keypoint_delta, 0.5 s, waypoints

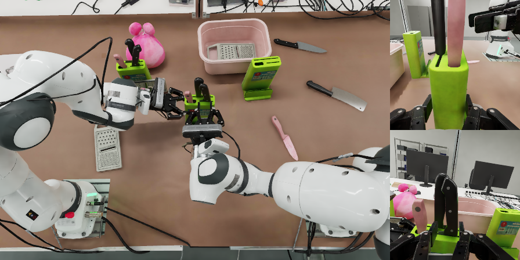R 32 784 361, 3 19 98, 99 -14 0, 37. L -32 901 406, 94 34 -2, -2 0 -100, 52. Camera 1035, -1 95 32, 100 1 0

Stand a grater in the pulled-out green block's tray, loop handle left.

R525467479499579465486565482 L483492501499500479500501519
